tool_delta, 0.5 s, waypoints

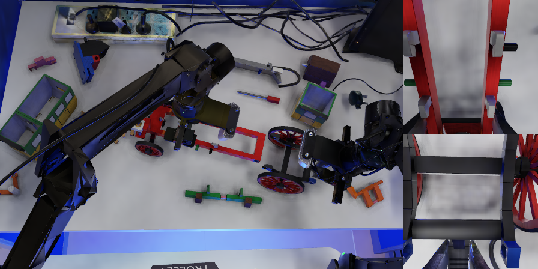R 303 808 254, -34 94 8, 28 2 96, 22. L 10 776 338, -2 100 -1, -25 -1 -97, 64. Camera 856, 5 92 38, 100 -6 0

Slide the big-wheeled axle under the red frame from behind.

R500500500500500500478 L502499495501502503459
